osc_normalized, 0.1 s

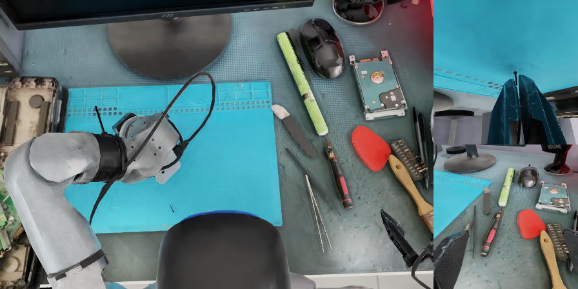R 162 -274 110, 88 40 -27, 40 -91 -3, 82. L 320 167 20, 37 42 -83, -72 70 4, 1. Camera -2 15 851, 33 -1 -94, -3 -100 0

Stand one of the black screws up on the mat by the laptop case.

[0.000, 0.000, 0.000, 0.000, 0.000, 0.000, -1.00, 0.000, 0.000, 0.000, 0.000, 0.000, 0.000, 0.59]
